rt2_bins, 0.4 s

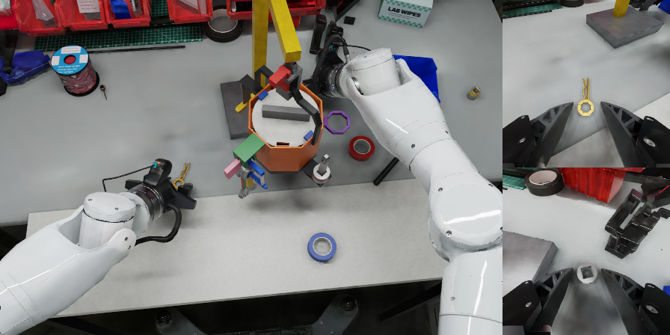R 750 -161 18, 59 21 -78, 33 -94 0, 42. L 500 179 10, 59 -25 -76, -39 -92 0, 42. Camera 94 51 899, 44 -4 -90, -8 -100 0

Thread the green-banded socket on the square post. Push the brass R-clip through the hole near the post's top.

0 128 127 128 128 128 128 255 128 129 128 128 130 128 255
